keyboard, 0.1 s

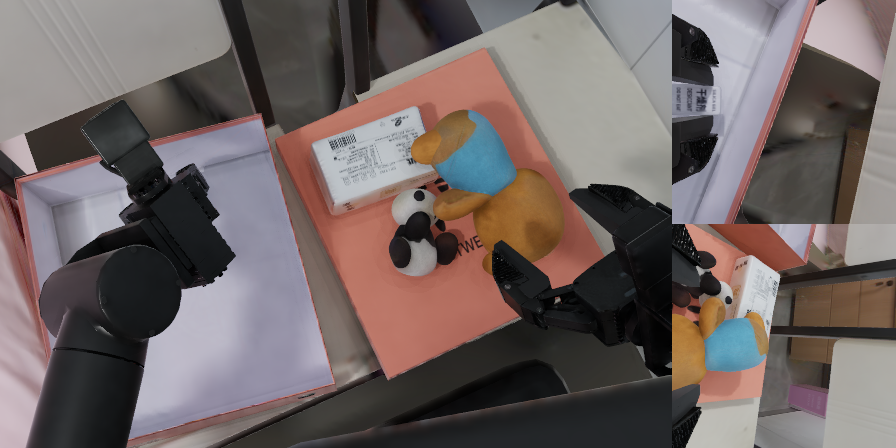R 193 784 197, -44 60 67, 83 -2 56, 82. L -208 931 257, -29 88 38, 80 0 60, 27. Camera 992, 0 97 23, 100 0 0

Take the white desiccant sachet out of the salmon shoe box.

L> d1 r1 s1 x7
